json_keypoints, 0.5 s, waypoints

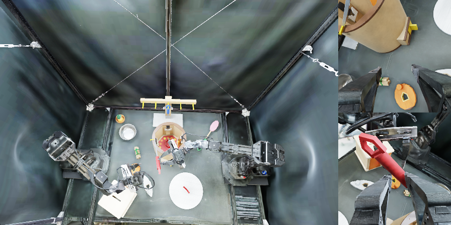R -17 20 303, -35 87 -36, 83 46 31, 18. L -46 133 195, 54 -56 -63, -84 -36 -41, 47. Camera -204 -17 1252, 44 0 -90, 3 -100 1
{"right": {"points": [24.8, -84.1, 345.5, -32.7, 11.3, 296.9, -1.0, 28.8, 308.7]}, "left": {"points": [-110.8, 200.2, 270.6, -73.6, 121.4, 181.6, -17.5, 145.5, 208.8]}}

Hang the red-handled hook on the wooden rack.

{"right": {"points": [26.0, -84.1, 345.4, -29.0, 12.7, 297.3, -0.2, 28.3, 308.1]}, "left": {"points": [-141.7, 178.0, 355.2, -106.2, 78.8, 286.6, -56.5, 86.3, 342.7]}}
